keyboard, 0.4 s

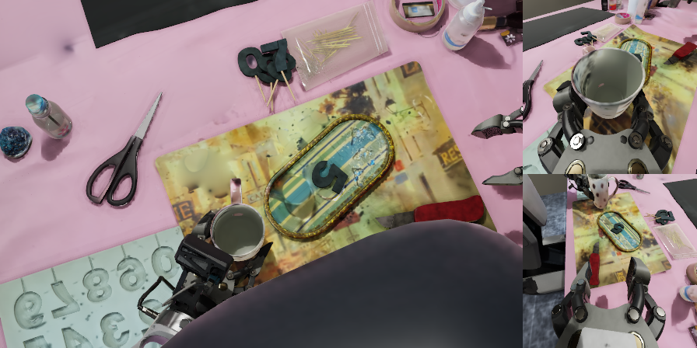R 306 878 218, -89 44 -14, -15 1 99, 65. L -31 942 122, 44 26 86, 89 1 -46, 81. Camera 1005, 0 98 22, 100 0 0

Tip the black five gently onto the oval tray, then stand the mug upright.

R> x1 L> f9 x33
